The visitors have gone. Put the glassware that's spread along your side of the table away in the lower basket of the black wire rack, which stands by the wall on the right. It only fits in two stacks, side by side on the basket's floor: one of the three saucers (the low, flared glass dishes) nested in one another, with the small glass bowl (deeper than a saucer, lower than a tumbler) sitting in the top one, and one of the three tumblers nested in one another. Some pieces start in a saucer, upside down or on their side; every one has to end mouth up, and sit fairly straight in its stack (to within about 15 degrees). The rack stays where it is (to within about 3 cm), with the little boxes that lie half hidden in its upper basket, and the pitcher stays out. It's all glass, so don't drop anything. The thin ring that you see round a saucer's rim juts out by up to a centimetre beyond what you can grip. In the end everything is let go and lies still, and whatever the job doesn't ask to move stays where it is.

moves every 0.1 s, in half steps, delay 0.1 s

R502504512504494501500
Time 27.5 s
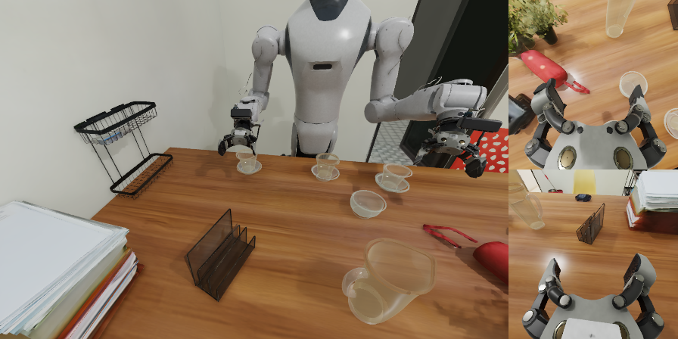C536 R482591395488525404401498512121e502584534 L628588359461559429413501549121e643584475

R502508525510490503500
R499512539515486506500
R502514548518482504500
R499516558521478505500
R500516561523476507500
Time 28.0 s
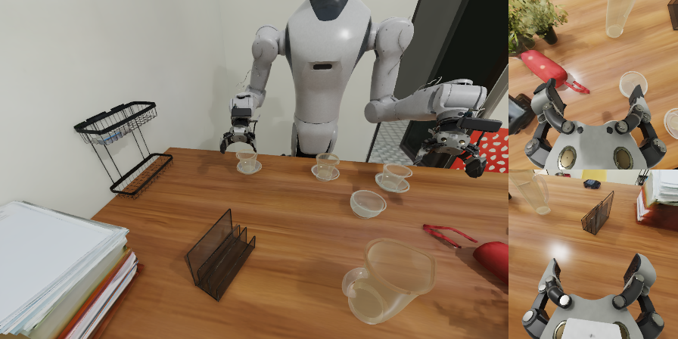C536 R483594403500536407400496498121e497580539 L628588359461559429413501549121e643584475

R497518565524476509500
R499516566524474509500
R498520566526474508500
R499518566524476509500
R499518566524476509500
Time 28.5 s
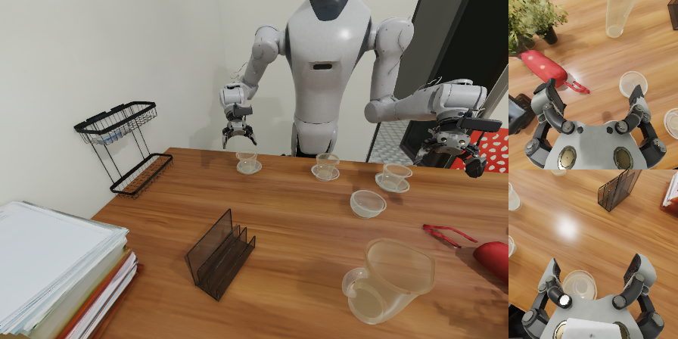C536 R484598418517554418403494476121e487572547 L628588359461559429413501549121e643584475

R501518565526474508500
R497518565524474509500
R498518562522476507500
R499512539515486506500
R498510532514488504500
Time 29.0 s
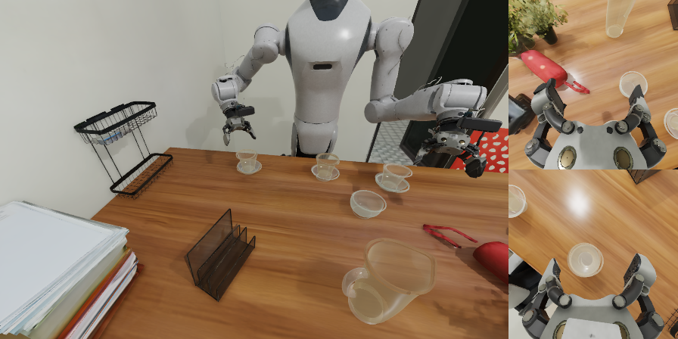C536 R485602435530572437412496453121e477561553 L628588359461559429413501549121e643584475

R502510535514486504500
R497510533512486504500
R498508526510490503500
R497508522510492503500
R500506519507492502500
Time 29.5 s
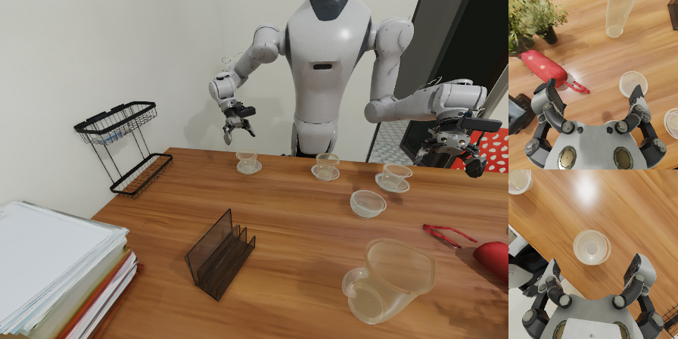C536 R485604442534578448417499444121e473557553 L628588359461559429413501549121e643584475

R499506515507494502500
R499506515507496502500e482476502
R499504515505494502500e480474503
R500506517507494502500
R500504513
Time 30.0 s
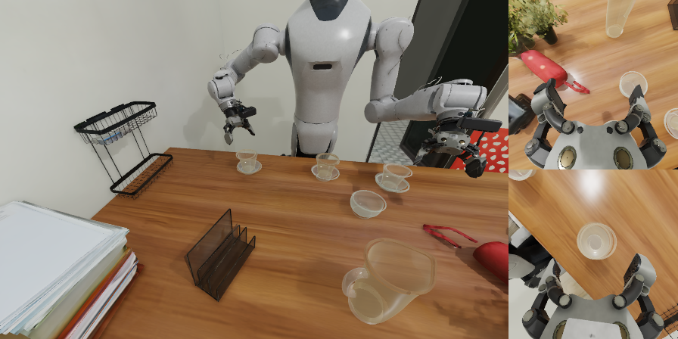C536 R486606446536581455421501439121e469552553 L628588359461559429413501549121e643584475

R499502504
hold
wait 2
R504510492
R504518482
R508528474
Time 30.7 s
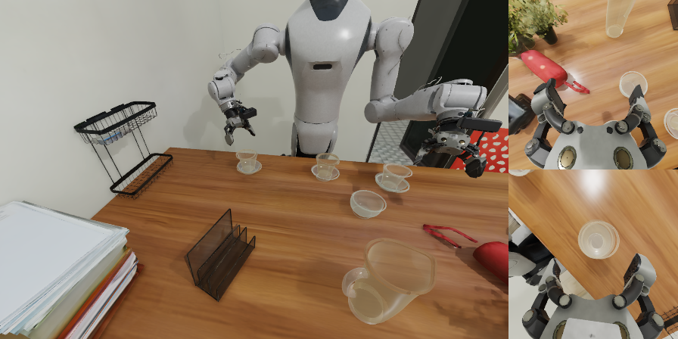C536 R486607446536582456421502438121e468552552 L628588359461559429413501549121e643584475

R512536473
R517538475
R517538477e485510474
R517536477e487510475
R515536482
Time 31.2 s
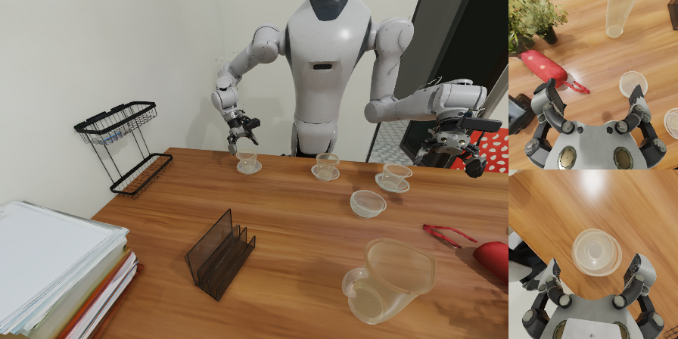C536 R490616440536582456421502439121e465554546 L628588359461559429413501549121e643584475

R512526485
R509518489
R506508492500500500460
R501502496500500500460
R499500498500500500460
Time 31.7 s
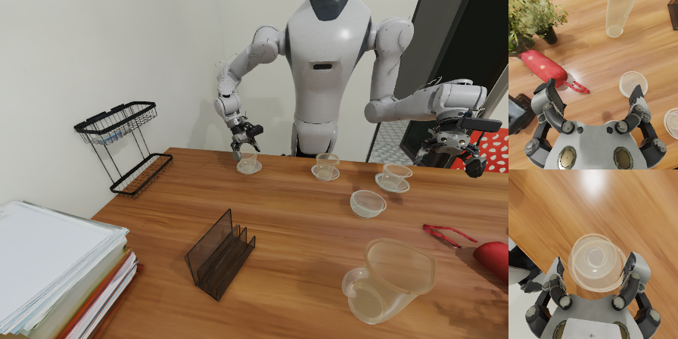C536 R492621438536582456421502438101e464557543 L628588359461559429413501549121e643584475

R499502498500500500460
R499502498500500500460
R498502501500500500460
R498490501
R498478501
